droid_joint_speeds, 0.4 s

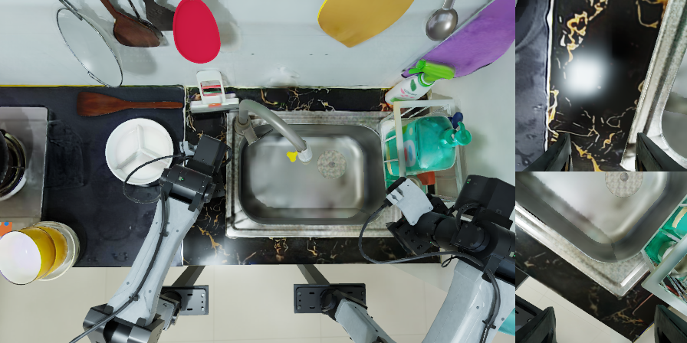R joints -25 89 98 -94 -6 -65, 252 -327 250, 12 6 -99, 64 -76 3, 62. L joints -21 105 89 -73 -6 -30, 329 122 134, 5 9 -99, 17 -98 -8, 42. Camera 301 0 873, 8 -2 -100, -1 -100 2

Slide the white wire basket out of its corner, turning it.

[-0.10, 0.18, 0.16, -0.01, 0.18, -0.51, 0.42, -0.21, -0.18, 0.01, -0.09, 0.19, -0.38, 0.58]
